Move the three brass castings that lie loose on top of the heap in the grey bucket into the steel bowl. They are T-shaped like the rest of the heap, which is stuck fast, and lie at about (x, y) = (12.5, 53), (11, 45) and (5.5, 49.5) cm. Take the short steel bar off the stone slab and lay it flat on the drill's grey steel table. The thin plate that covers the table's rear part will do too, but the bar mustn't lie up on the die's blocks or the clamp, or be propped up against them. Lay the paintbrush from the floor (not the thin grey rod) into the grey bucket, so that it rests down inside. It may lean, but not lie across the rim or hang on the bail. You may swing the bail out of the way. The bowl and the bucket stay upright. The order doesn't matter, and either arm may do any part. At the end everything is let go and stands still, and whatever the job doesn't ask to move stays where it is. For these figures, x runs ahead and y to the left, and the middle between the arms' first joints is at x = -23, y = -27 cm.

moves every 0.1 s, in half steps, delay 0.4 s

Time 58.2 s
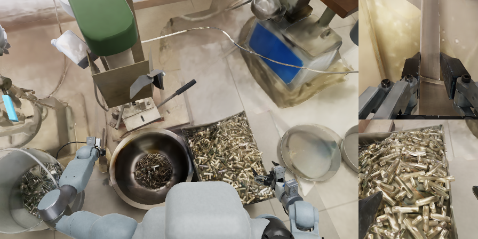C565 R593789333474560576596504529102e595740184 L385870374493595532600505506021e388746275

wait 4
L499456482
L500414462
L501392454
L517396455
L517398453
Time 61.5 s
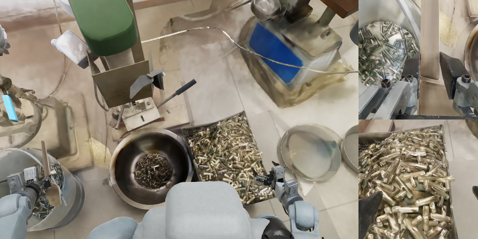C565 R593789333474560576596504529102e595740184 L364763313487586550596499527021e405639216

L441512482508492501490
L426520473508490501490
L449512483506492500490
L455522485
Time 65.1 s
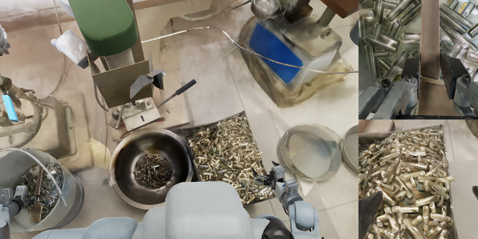C565 R593789333474560576596504529102e595740184 L321831304498593536600500504021e371694247

L500516496
L500508496498500500518
L498502496498500500518
L496498498500500500515
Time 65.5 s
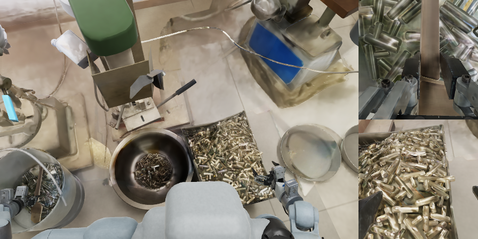C565 R593789333474560576596504529102e595740184 L321834305498593536600500504021e370696248

L498500500500500500505
hold
hold
hold
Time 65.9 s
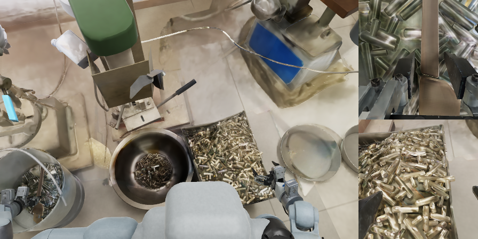C565 R593789333474560576596504529102e595740184 L321834304499594535600500504037e370696248

hold
hold
hold
L510454495500504500500
L521410489500508500500
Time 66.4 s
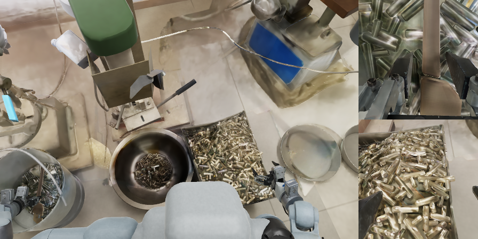C565 R593789333474560576596504529102e595740184 L321834304498594535600500504038e371693247

L538388500504512498500
L565398512506518494500
L579404517506522494500
L573402517506522496500
L573400517506520494500e531418480
L573400517506520494500e535420484
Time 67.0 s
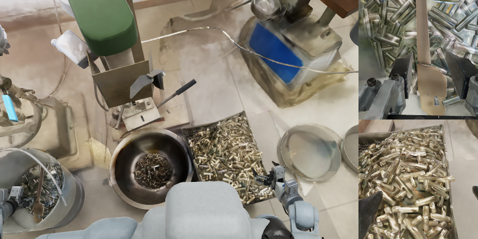C565 R593789333474560576596504529102e595740184 L327815302502593535600500495038e374680240

L571404513504522496500
L575406513506524496500
L577406517508524497500
L575406521508526495500
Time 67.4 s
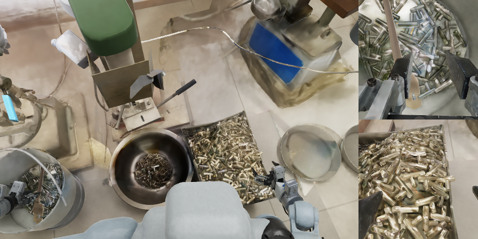C565 R593789333474560576596504529102e595740184 L340795304510592538598498481038e380665234

L580410531510530495500
L580414535514530495500
L575446543514528495500
L565476548512526495500e496504506
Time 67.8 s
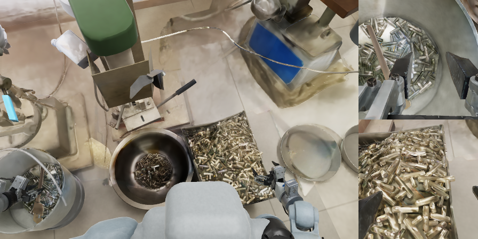C565 R593789333474560576596504529102e595740184 L356774306520590539592496462038e387652229

L557490546510522495500
L547510545508516497500
L543526549506512496500
L547536553504512496500
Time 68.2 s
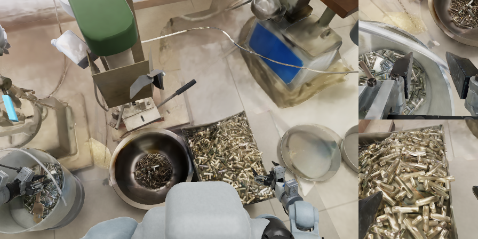C565 R593789333474560576596504529102e595740184 L368764313530586542584497446038e390650227

L528522536502506498500
L526526536500504498500
L525536544500504500500
L535546552502506498500
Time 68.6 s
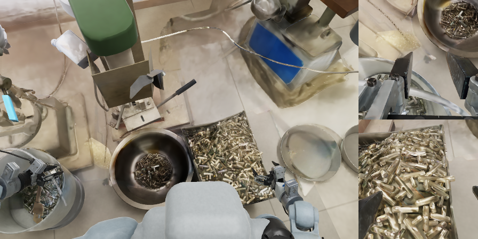C565 R593789333474560576596504529102e595740184 L376769323536583543578498438038e386655230

L520528533
L518530533500502500500
L519538543500502500500
L533548550502504498500
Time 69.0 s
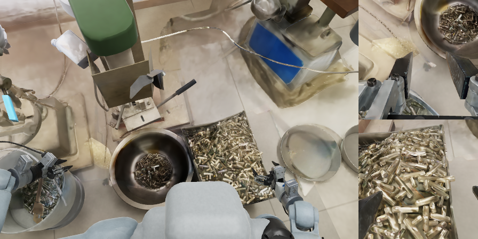C565 R593789333474560576596504529102e595740184 L382776331538583541576497435038e381661235

L518530533
L516530533500502500500
L515540543
L527550550
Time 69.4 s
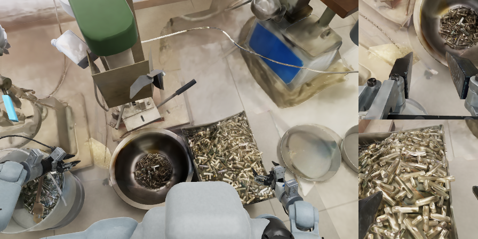C565 R593789333474560576596504529102e595740184 L386783338539582541575497434038e377670239

L516530535
L514530535500502500500
L515540543
L527550548
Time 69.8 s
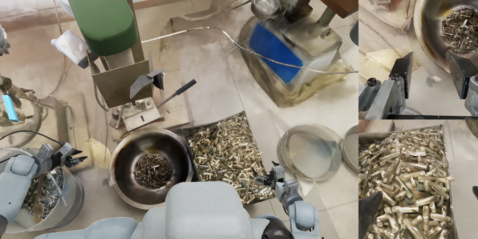C565 R593789333474560576596504529102e595740184 L391792345540583540574496433038e373680243

L516532533500500498500
L512530537
L515538545500500500500
L527548550
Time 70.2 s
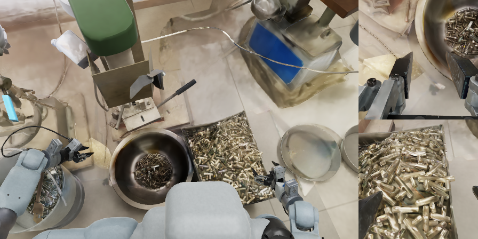C565 R593789333474560576596504529102e595740184 L395801353541583538573496432038e371694248

L516528535
L512528537502502500500
L513540543
L525550550500502498500e520590535
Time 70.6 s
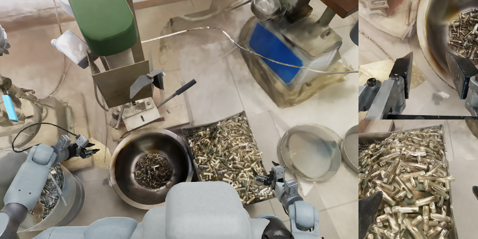C565 R593789333474560576596504529102e595740184 L399809360541583537573495431038e371705252

L512532533e517562521
L510530537
L511544541502500498500
L525554546
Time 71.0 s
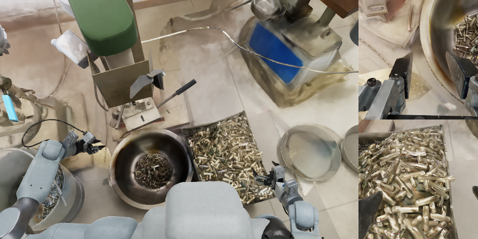C565 R593789333474560576596504529102e595740184 L403818368542583536571495430038e373720258

L510536529
L508534531502502498500
L510544539
L517556541502502498500
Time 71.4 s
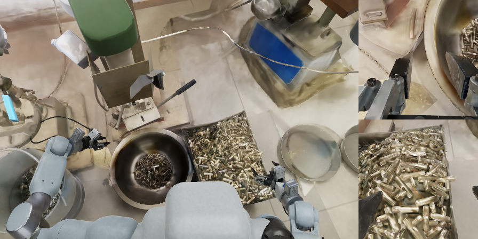C565 R593789333474560576596504529102e595740184 L406826374543582537571495429038e377730264

L508538529
L501532522502502498500
L501530520504504498500
L501532518
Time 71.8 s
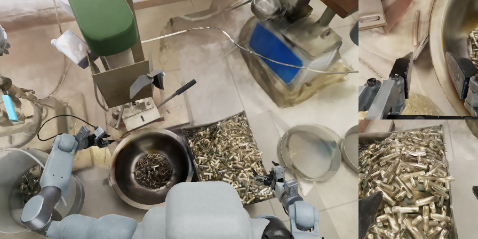C565 R593789333474560576596504529102e595740184 L409835381545581537569495428038e382738271

L499526514502500498500
L499518514504500498500
L497516510
L497512508502502498500
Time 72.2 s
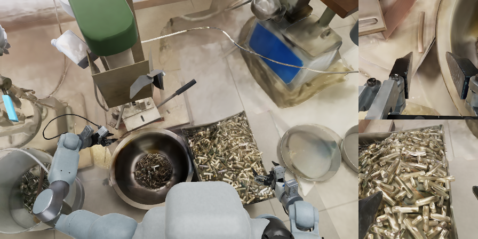C565 R593789333474560576596504529102e595740184 L410841385546580538568495427038e387744277

L499510508
L499512508
L501510508
L501508508502502500500
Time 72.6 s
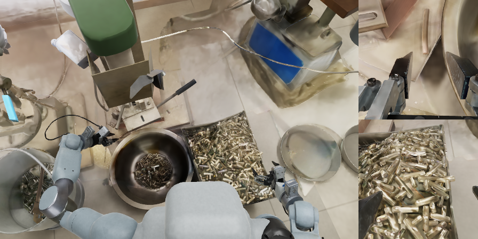C565 R593789333474560576596504529102e595740184 L410845387548579539567496426038e390746280

L500504506
L498500502
hold
hold
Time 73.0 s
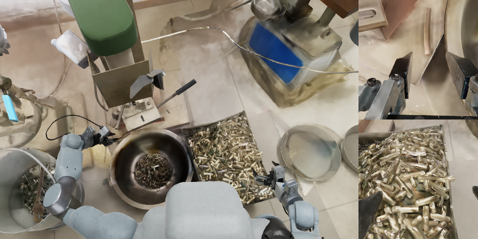C565 R593789333474560576596504529102e595740184 L410847388548578539567496426038e392748282

hold
L515514511500500500482
L529530522500500500482
L533534524502500500487
L519528519
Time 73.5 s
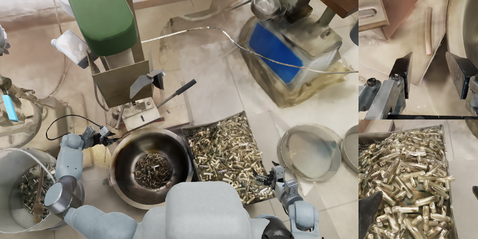C565 R593789333474560576596504529102e595740184 L410848388548578539567496426036e394749285

L505520512
L505516510
L503510508
L502508506
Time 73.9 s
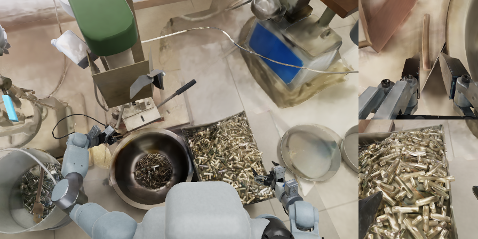C565 R593789333474560576596504529102e595740184 L416853392549578539566496425021e398751288

L500504504500500500479
L498502502500500500479
L500502500500500500487
L498502500500500500490
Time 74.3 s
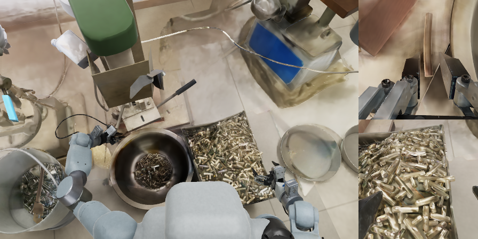C565 R593789333474560576596504529102e595740184 L417855393548578539566496425021e400752290

L498502500500500500490
L498502500498500500490
L500490500
L500476500
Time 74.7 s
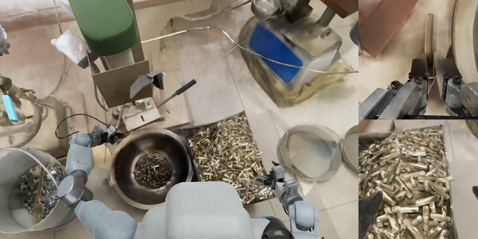C565 R593789333474560576596504529102e595740184 L417855393549578540566496425010e401752291

L495440482
L492410463
L498434472
L516474493
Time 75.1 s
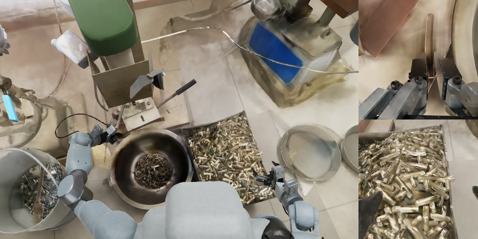C565 R593789333474560576596504529102e595740184 L416852392548579538567495426010e397750287

L520496501
L506498500
hold
hold
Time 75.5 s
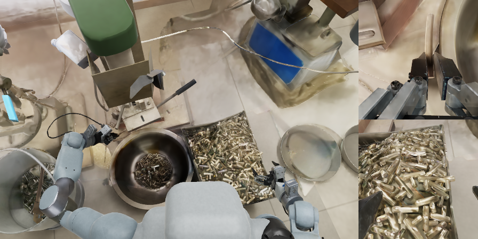C565 R593789333474560576596504529102e595740184 L415843388548579539566496425010e390746280

hold
hold
L508494474501500514490
L518490445500502528490
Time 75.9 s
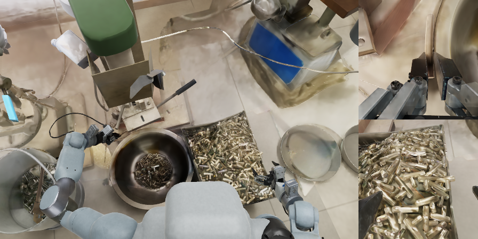C565 R593789333474560576596504529102e595740184 L416843388549578539566496425010e388745277

L532488444501506522490
L549482447501508520490
L540480440500506524490
L544474441502506524490
L560460434502506524490
L573442426504506526490
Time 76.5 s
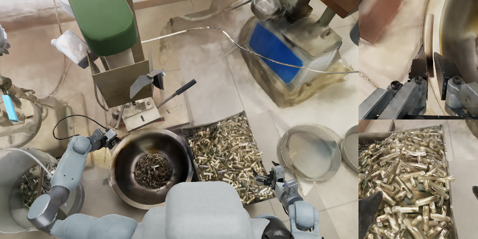C565 R593789333474560576596504529102e595740184 L417841379533586539567508426010e382739268

L586422435507506518490
L594414446507504510490
L586406465510502505490
L586402475512502501490
